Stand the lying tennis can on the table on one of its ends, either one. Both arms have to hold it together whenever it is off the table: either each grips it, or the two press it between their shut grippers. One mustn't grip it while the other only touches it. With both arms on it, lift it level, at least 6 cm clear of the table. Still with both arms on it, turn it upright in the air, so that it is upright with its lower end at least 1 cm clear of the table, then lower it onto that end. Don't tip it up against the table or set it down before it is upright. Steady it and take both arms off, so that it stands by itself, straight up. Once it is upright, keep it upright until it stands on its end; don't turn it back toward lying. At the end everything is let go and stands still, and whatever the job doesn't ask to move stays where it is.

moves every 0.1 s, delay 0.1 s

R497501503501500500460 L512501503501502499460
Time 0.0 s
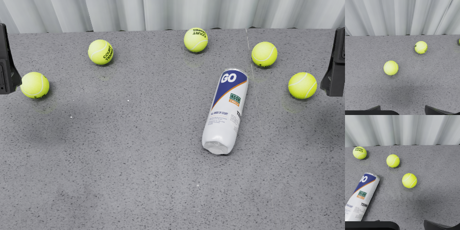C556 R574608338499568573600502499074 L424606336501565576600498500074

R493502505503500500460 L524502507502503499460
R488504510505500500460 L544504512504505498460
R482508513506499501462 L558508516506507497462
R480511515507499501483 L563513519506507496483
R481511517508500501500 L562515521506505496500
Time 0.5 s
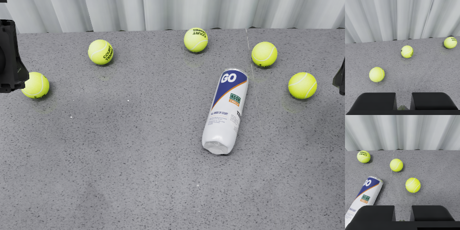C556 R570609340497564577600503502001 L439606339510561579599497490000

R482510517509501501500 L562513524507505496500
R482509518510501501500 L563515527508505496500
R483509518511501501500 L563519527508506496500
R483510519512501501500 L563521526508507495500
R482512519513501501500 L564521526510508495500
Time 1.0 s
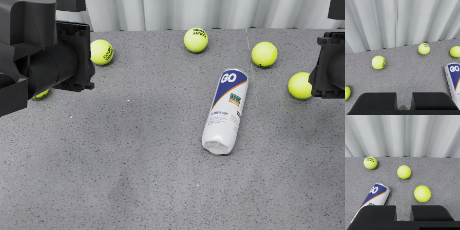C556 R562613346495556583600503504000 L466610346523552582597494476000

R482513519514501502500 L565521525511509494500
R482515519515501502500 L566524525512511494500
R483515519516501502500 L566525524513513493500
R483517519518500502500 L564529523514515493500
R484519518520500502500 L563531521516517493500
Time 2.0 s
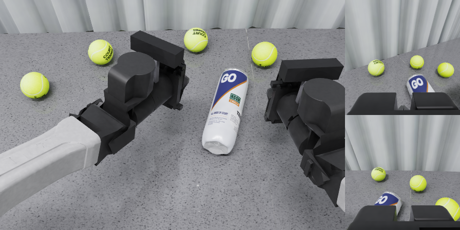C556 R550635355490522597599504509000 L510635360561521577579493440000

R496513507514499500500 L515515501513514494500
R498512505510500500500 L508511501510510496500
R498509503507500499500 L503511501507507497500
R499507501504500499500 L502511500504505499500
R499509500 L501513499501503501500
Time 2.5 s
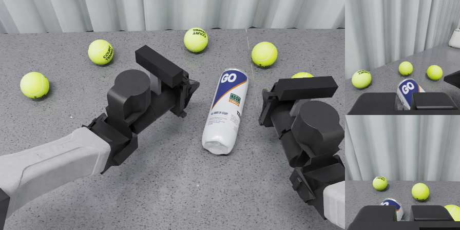C556 R549636357489509599599505511000 L513636361570507571572496430000

R499513499 L500516499
R500517498497500497500 L499519500498501503500
R500519497496500497500 L498520500498501503500
R500520497496500497500 L498520500498501503500
R500518497496500497500 L498519499497501503500
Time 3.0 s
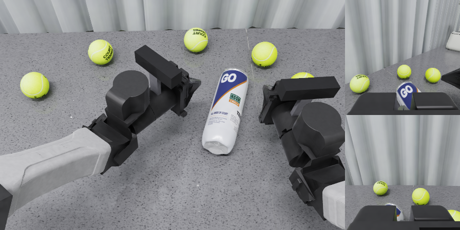C556 R549635358489506599599505511000 L514635361571505570570497429000

R500511498497500498500 L498514499498500502500
R500503500 L499506500
hold
hold
hold
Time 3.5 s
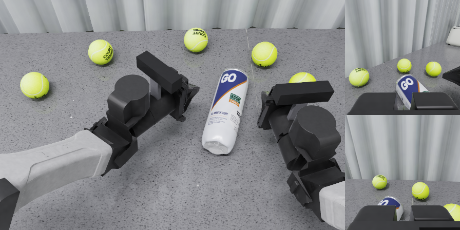C556 R549639357489509599599503511000 L514640360571508570570497429000

R499501505504500501500 L503502504503500498500
R498502510508500502500 L506506507505500497500
R497513515510500501500 L509518510506500496500
R498521516510500501500 L510528511506500497500
R499525516509500500500 L510533510505500498500
R500524516509500500500 L511533510505500498500
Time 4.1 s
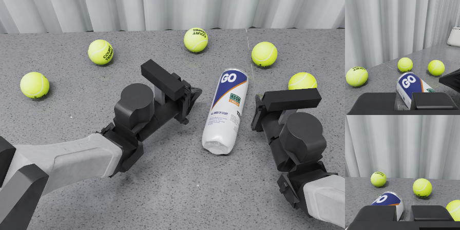C556 R548651362489506599599502511000 L516650364571504570570498429000

R501518513508500500500 L509526507505500498500
R501515510507500501500 L508520506504500498500
R502508505506500501500 L505510504504499498500
R502505503504500501500 L504504503503499498500
R498501503503500501500 L508498500503499498500
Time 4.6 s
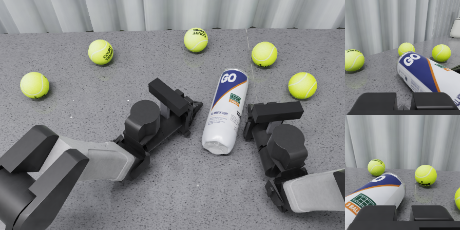C556 R547662365489505599599500511000 L518663366571504570570499429000

R494498504 L512497498
R491497505 L515497496
R488496506502500500500 L519496494501501499500
R480495506502495501500 L526494487500506499500
R475494504502492501500 L533492481500510498500
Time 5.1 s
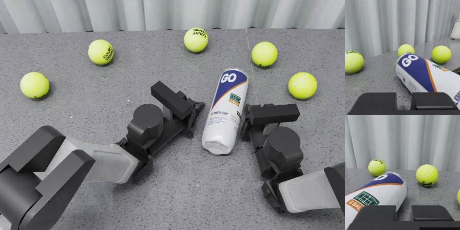C556 R544662365489503599599500511000 L520663365571502570570500429000

R474494503502491502500 L537490477500512497500
R473492503502490503500 L539489475500513496500
R475492503502490503500 L534489478500512497500
R475492503502490503500 L533489477500512497500
R475492502502490503500 L532489476500512497500
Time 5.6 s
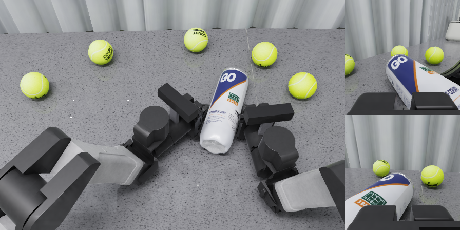C556 R543662365488503599599500512000 L523662364573501568568501427000

R476492502502490503500 L532489477500512497500
R475492502502490503500 L532489477500512497500
R475492502502490503500 L532489477500512497500
R476493502501490503500 L531490476500512497500
R476493501501490503500 L531490476500513497500
R476493501501490503500 L531490476500513497500
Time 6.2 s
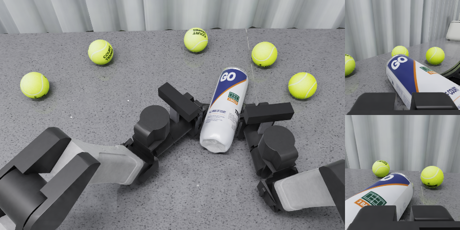C556 R543662366488503599599500512000 L523662364573501569569501427000

R476493500501490503500 L532490475500513497500
R476493500501490503500 L532490475500513497500
R476494500499490502500 L531488475498513498500
R477495499497490502500 L531486474496513499500
R477489498496490502500 L530477474495513499500
R476483496495490502500 L530469473495513500500
R476471495495489502500 L529455472496513499500
R476459495496489503500 L528441474497512498500
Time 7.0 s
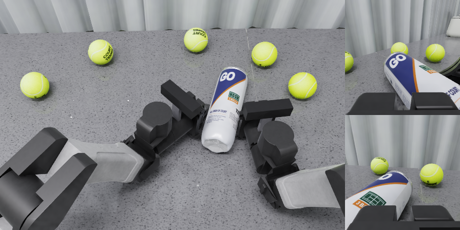C556 R543662366489509599599498511000 L524662364573508568568499427000

R475447497499489504500 L527429475499512496500
R475458497500489505500 L527439475500512495500
R474458496500489505500 L527439474501512495500
R473460496501489505500 L527443474501512494500
R473452497504489506500 L527438474503512493500
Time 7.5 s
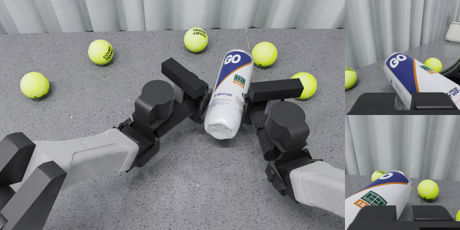C556 R543648366490509599599498511000 L524648364573508568568499427000

R473456497505489506500 L527444474503512492500
R472466496505488506500 L527453473503512493500
R472478495503488505500 L526466472502512494500
R472486495502488505500 L526474471501513495500
R472487495502488505500 L526475471501513495500
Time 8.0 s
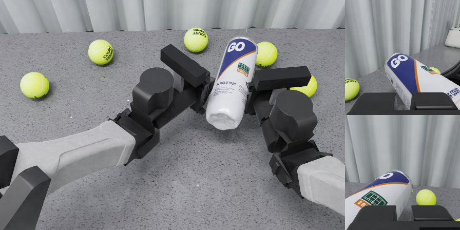C556 R544639367490507599600499510000 L524639365573506569569500427000

R472486495502488505500 L527474471501513495500
R472486495502488505500 L527474471501513495500
R472486495502488505500 L526474472501513495500
R472486495502488505500 L526474472501512495500
R472485495502488505500 L527474472501513495500
R470485493500487506500 L524473469499512495500
R468486490497487507500 L522473467496511496500
R464485485493485509500 L518471462491509497500
R461484481489485511500 L514469458488508498500
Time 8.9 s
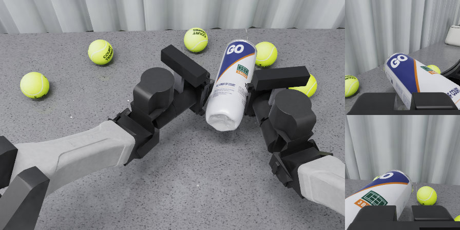C556 R543641366490511599599500510000 L524640364572509568569498427000

R458484476485484513500 L510468454483506499500
R456487472481483514500 L509470452479505500500
R456492468477483514500 L508475450476504500500
R455497465474483514500 L507480448474503500500
R455501461472483513500 L506484447472503500500
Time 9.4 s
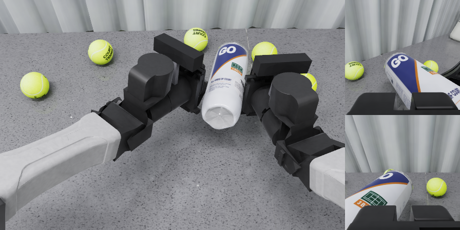C556 R537637361483528594598510515000 L518635358567526570574487434000

R455502459471483513500 L506485446471503500500
R456501457471484513500 L507484446471503499500
R454499456472484514500 L505483446471502498500
R453500455471484514500 L504485447471501498500
R452501455471484514500 L503487448471501498500
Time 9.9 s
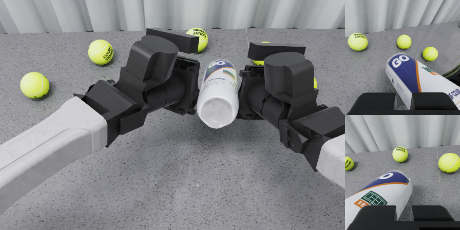C556 R531638350474557578596522516000 L512634347558553561581471449000

R453502454470484514500 L503489449471501497500
R454501454470485514500 L504489451471500495500
R455501455470486513500 L505490453471500494500
R457500455470487512500 L506490455470500492500
R460499456471488511500 L508489457470501491500
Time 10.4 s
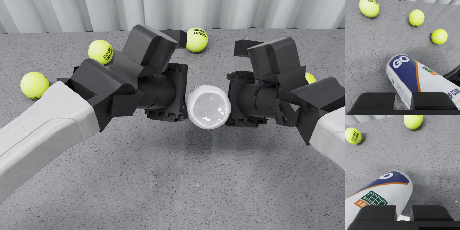C556 R524640339464576555593532516000 L506634336550572549587463466000

R462498455470489511500 L509489458470500490500
R464496455470490510500 L510488460470500490500
R465494457472491510500 L510486463472500489500
R469492466478493510500 L514485470479501489500
R470491469481494510500 L515484474482500488500
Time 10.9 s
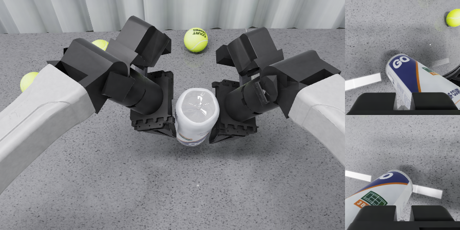C556 R518642326460589522592538511000 L500634325545586524589456487000

R472490473483494510500 L516484478484500488500
R472490477485495509500 L515483482486500488500
R472490481487496509500 L516483486488500488500
R474490485490497509500 L517484490491500488500
R475490486491497509500 L518483492492500488500
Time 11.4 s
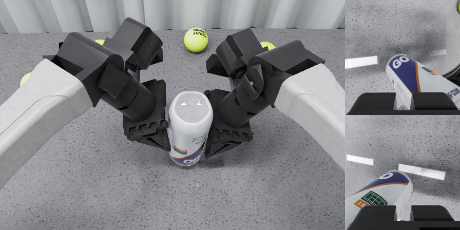C556 R516642320460591506592539508000 L498634319545588512589455497000

R475490487491497509500 L518484493493500488500
R475489487491497509500 L517484493493499488500
R474490488491497509500 L516484494493499489500
R475490491494498510500 L518484496495500489500
R476491493496499510500 L519485499497500489500
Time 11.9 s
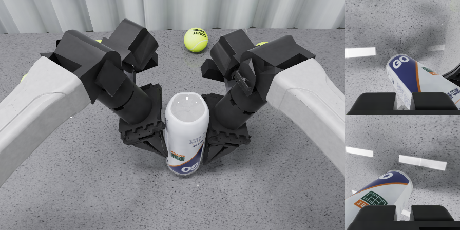C556 R514641316461592496592539506000 L496634315546589504589454503000

R478491496498499510500 L520485501500501489500
R478491497498499510500 L520485502500500489500
R478491498499499510500 L520485503501500489500
R477491498499499510500 L520485503501500489500
R478492499499499510500 L520486504501501489500
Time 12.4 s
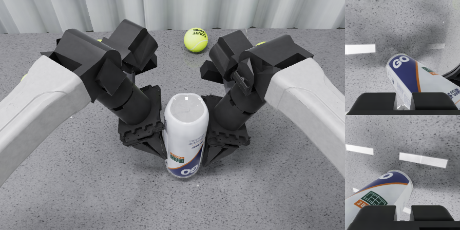C556 R514641315461592494592540506000 L496634314546589502589454505000

R477492499499499510500 L520486503501501489500
R478497498498499510500 L520491503500501489500
R478502498496499509500 L519496503499501489500
R478508497495499509500 L519502503497501489500
R478513496494499509500 L519507503496501489500
R479513497494500509500 L520508503497501489500
R479511500496500509500 L520505506499501489500
R478509502499500510500 L520502508501500488500
R478508503500500510500 L520501508502500488500
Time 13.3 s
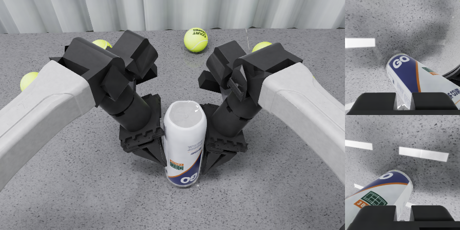C556 R514646313461591488592539503000 L496639313546589496589455508000

R479506503500500510500 L521499508503500488500
R479504504501500510500 L521497509504500488500
R478503504501500510500 L521497510505500488500
R478501505501500510500 L521495510505500488500
R478501505502500510500 L520494510506500489500
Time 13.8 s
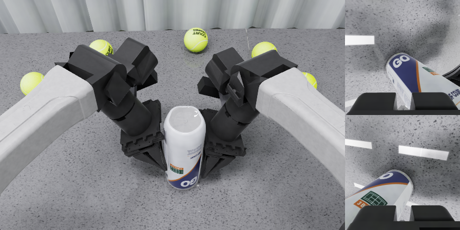C556 R514649313462591486592539503000 L496642312547588494588454509000

R478500505502500510500 L520494510505500490500
R478501505502500510500 L520494510505500490500
R478501505502500510500 L520494510506500490500
R478501505502500510500 L520494510505500490500
R478500505502500510500 L520494511506500490500
R478500505502500510500 L520494511505500490500
R478500505502500510500 L520494510505500490500
R484502506503501508500 L512495508506499494500
R491503507504502505500 L505497506505499497500
R497503508506502503500 L498498504506498500500
R503502509507503501500 L491499503507498502500
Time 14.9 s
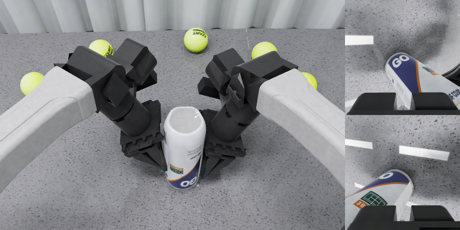C556 R514650313461591487592540503000 L496642312547588494588453509000

R510499510508503501500 L484496503509498502500
R518494509509503501500 L478493503510498502500
R531488508508503500500 L466487503509498502500
R541485509507502500500 L458485503508498502500
R549483509510502500500 L449483505511498503500
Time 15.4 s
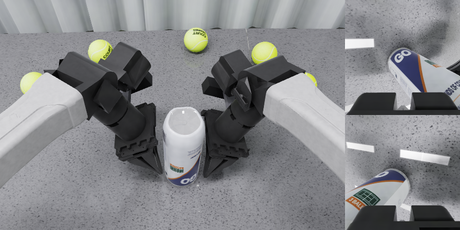C556 R518649315458591493591542504000 L491641312548588499588452506000

R553482504513501499500 L444483500514498504500
R556476499518499499540 L440478495518499505540
R558470500521499499540 L437472494522500505540
R553471501520499499540 L442473497521500505540
R547476501517499498540 L448477497517500506540
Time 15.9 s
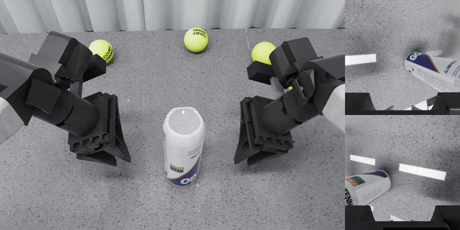C556 R535641318456589511590543510038 L475632312549586517587451499038

R531489498510498497527 L465490496510500507527
R518497495504498497516 L477500496504500507516
R511501494 L485504496501499506500
R508502494 L486503496500498505500
R508501494 L487503496500498505500
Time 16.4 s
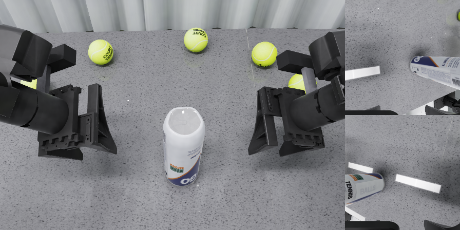C556 R543636319456588521590541517074 L467628312548584526588452492074

R508501494 L488503496500498505500
R507500495 L489502496500498504500
R505499497 L492500497
R504499499 L495499498
R502500500 L498499499
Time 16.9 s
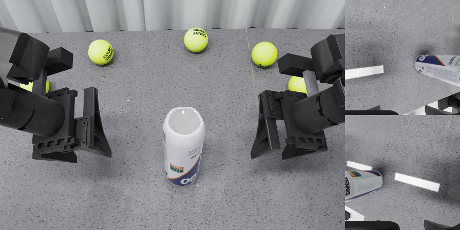C556 R545636317457588520590540516074 L464628311544586526590456494074

hold
hold
hold
hold
hold
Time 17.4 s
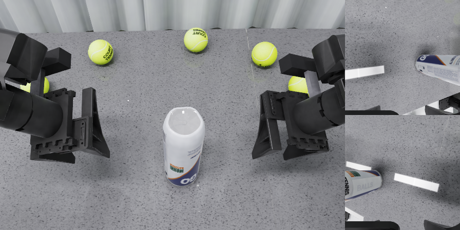C556 R545636317458588520590539516074 L463628311543586527590457494074

hold
hold
hold
hold
hold
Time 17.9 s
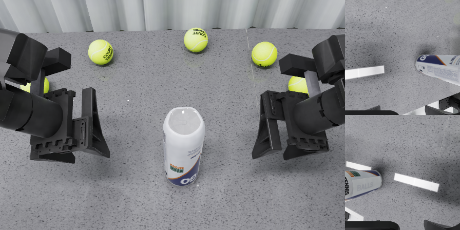C556 R545636317458588520591539516074 L463628311543586527590457494074

hold
hold
hold
hold
hold
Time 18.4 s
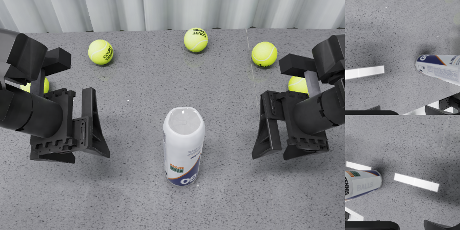C556 R545636317458588520591539516074 L463628311543586527590457494074

done
